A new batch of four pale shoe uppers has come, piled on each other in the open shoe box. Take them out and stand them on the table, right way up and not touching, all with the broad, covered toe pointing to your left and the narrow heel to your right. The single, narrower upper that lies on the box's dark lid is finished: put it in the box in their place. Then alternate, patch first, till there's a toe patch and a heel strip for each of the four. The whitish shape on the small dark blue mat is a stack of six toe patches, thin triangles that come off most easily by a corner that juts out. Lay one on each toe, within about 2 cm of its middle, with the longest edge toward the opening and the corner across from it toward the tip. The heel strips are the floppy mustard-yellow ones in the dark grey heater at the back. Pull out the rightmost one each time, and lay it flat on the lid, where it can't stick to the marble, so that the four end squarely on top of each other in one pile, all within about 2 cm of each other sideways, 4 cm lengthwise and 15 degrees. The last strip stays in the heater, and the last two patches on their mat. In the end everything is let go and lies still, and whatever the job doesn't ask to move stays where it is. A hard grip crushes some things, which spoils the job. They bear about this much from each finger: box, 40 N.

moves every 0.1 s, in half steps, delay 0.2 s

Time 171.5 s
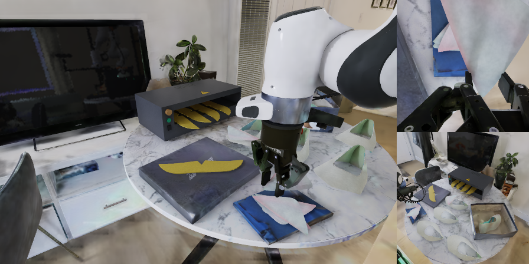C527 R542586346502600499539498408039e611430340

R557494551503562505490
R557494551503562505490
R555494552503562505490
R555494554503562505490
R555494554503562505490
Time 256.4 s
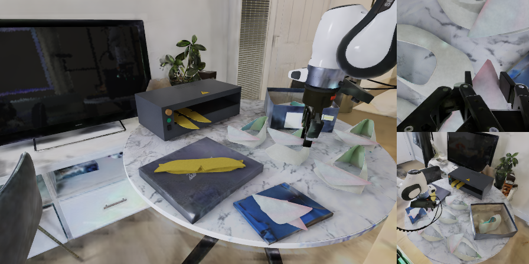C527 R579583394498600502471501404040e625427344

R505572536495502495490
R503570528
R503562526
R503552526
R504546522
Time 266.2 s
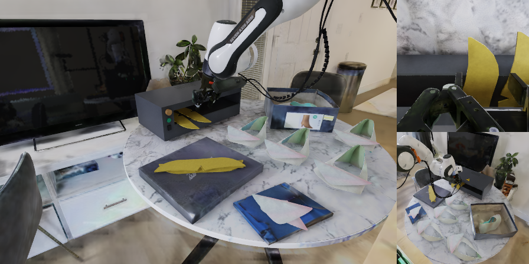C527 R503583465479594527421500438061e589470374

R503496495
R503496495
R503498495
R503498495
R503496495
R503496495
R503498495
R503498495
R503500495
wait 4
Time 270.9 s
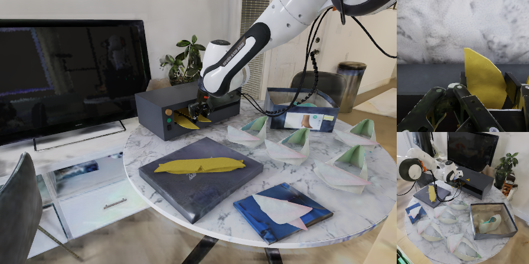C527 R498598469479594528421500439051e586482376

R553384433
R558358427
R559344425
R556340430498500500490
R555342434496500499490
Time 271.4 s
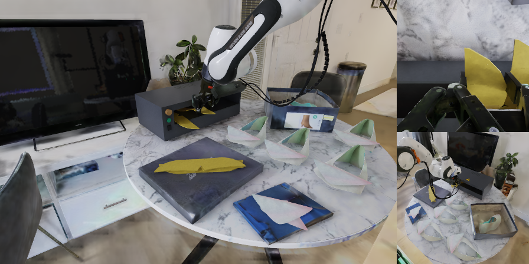C527 R504581461479594528421500439051e590466371

R550342439493498496490
R546342445492498492490
R537340451490498492490
R530342457490498492490
R524348465492496492490
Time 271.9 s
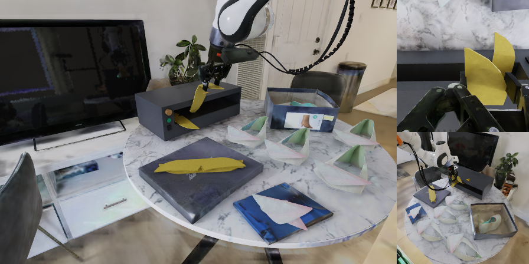C527 R511552453481595524420500440051e600446361

R519356470492496492490
R508402482495496495490
R498444490497494497490
R491482498
R488500501
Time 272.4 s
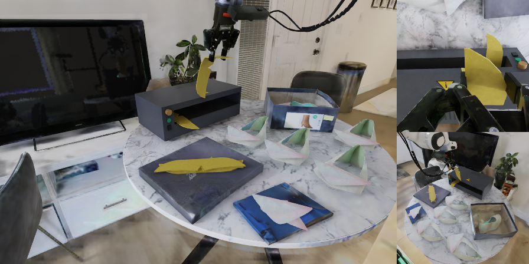C527 R515528448485597519420500441051e608437355

R486502502
R485500504500494500490
R485500504
R487498505
R491498506
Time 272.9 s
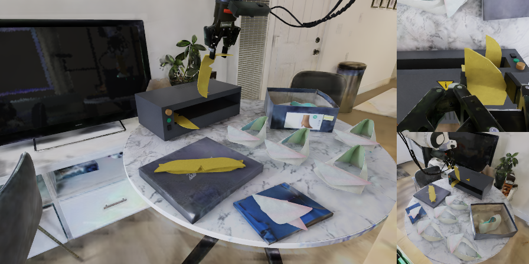C527 R515528448486597519421500439051e608437355

R498498507
R501500506
hold
hold
hold
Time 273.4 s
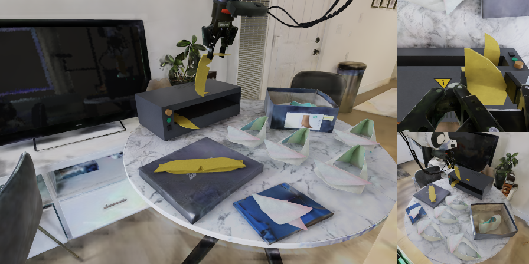C527 R514528449485597519421500438051e607438355

R499500496
hold
hold
hold
hold
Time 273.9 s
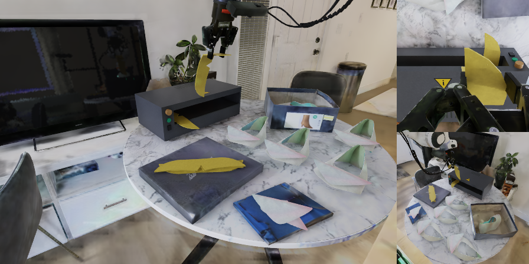C527 R514528448485597518422500438051e607438355

R490502476500488500490
R476504455500476498490
R464508431498464499490
R458512416497456497490
R469510429498464499490
R471508427497464497490
R472508423495460497490
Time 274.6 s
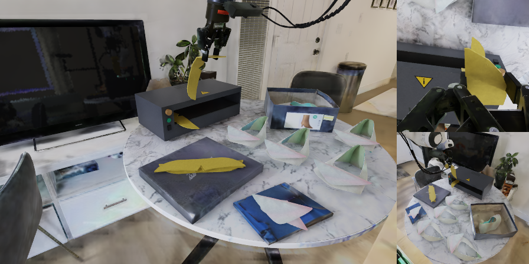C527 R507530439484598515435501424051e607438354

R479506435496468499490
R473506428496464499490
R469508421496460499490
R474506432496468499490
R470508423496466499490
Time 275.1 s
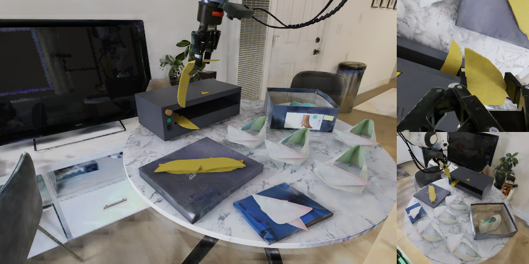C527 R501531428484598510454502411051e606438353

R467508420495462497490
R472508433496468499490
R467510428496464499490
R462512425496460499490
R468512438496468499490
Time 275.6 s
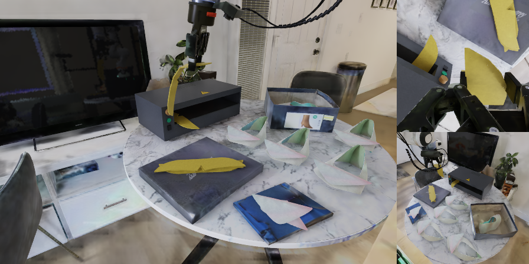C527 R495532416484599506475501403051e604438352

R462512431495464497490
R457512429497460497490
R460510442498468499490
R459518438498474499490
R461526436500480498490
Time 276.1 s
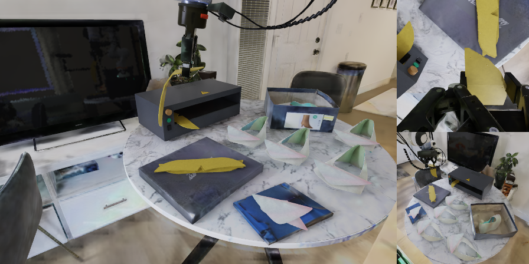C527 R489534403486599500498500400051e602439350

R475546442500486500490
R487564450500492500490
R510580473
R527592491
R535588501
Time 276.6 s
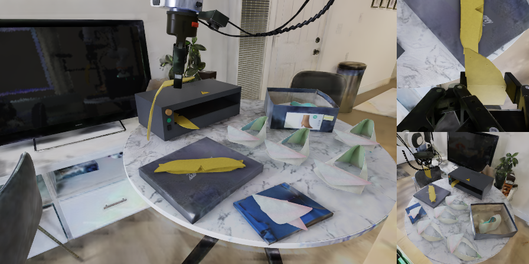C527 R485543392488599497506498400051e599440350

R545586507505500503490
R552582509505500505490
R556582510505500505490
R546560509505498505490
R547562506505498503490
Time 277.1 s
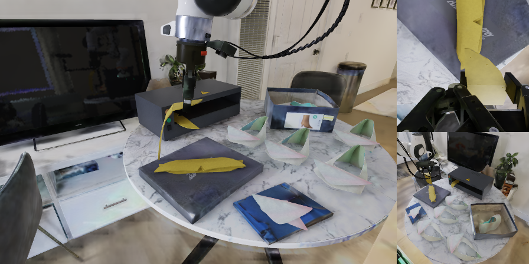C527 R492557392488599497506497400051e599441351

R550564508505500505490
R556574508505500505490
R548560508
R551564507
R552566509
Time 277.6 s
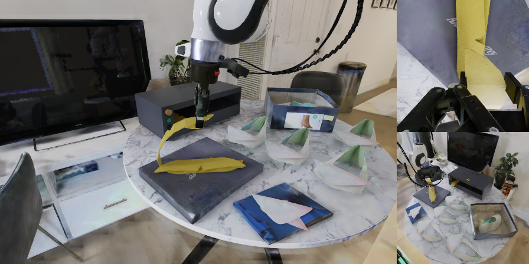C527 R500569392488599497507498400051e599442353

R558574510
R548560508
R550564510
R550566510
R556572510
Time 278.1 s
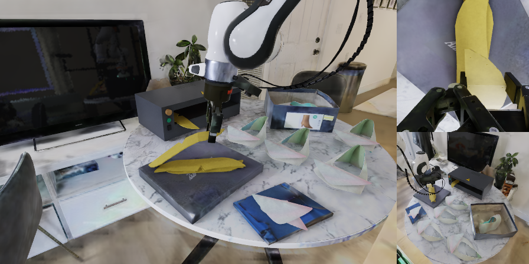C527 R508581392488599497507498400051e599443356

R548558510
R544554509
R538546511
R535542509
R534540510
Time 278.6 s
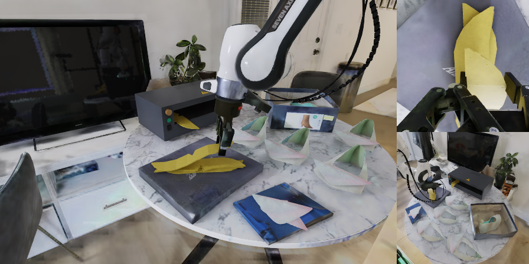C527 R516592393487599497506497400051e598446359

R532534510
R528528511
R523522510
R519520511
R519518510
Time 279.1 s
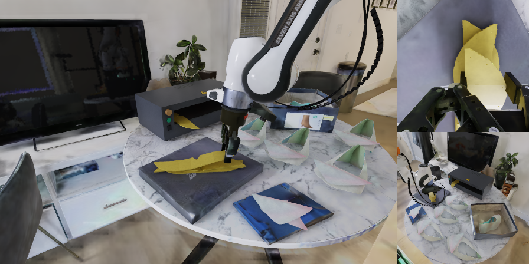C527 R520598393487599497506497400051e597449361

R519518510
R519516510
R517514510
R515510511
R513506509
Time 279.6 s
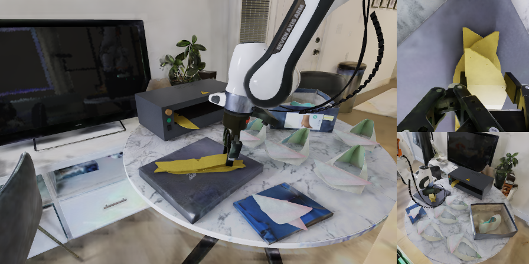C527 R521601393487599497506497400051e596450362

R511504510
R511502510
R510502508
R509500504502500501516
R504500501502500500516
